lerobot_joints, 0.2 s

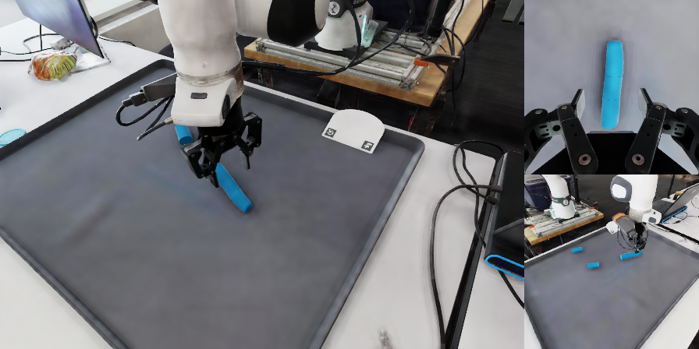R joints 7 32 1 -113 -1 146 -64, 605 77 61, -1 -1 -100, 95 -31 0, 65. Camera 892 379 474, -54 -44 -72, -57 82 -6
{"j1.pos": 6.7, "j2.pos": 31.6, "j3.pos": 0.6, "j4.pos": -113.0, "j5.pos": -0.9, "j6.pos": 146.2, "j7.pos": -64.1, "grip.pos": 74}

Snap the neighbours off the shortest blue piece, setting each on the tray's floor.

{"j1.pos": 6.6, "j2.pos": 31.4, "j3.pos": 0.6, "j4.pos": -113.5, "j5.pos": -0.8, "j6.pos": 146.4, "j7.pos": -64.3, "grip.pos": 73}
